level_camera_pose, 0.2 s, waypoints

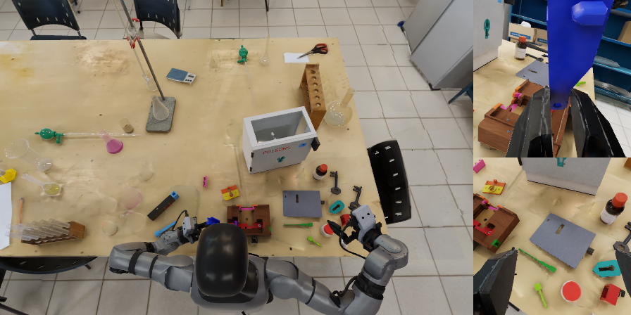R 318 774 179, -41 61 68, 86 2 51, 80. L -77 886 171, 95 -10 29, 26 -23 -94, 15. Camera 1024, -1 90 44, 100 1 0
R579693295459561568586502551080 L481722293595490529526477406015

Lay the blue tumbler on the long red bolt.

L481720292595488530526473407000
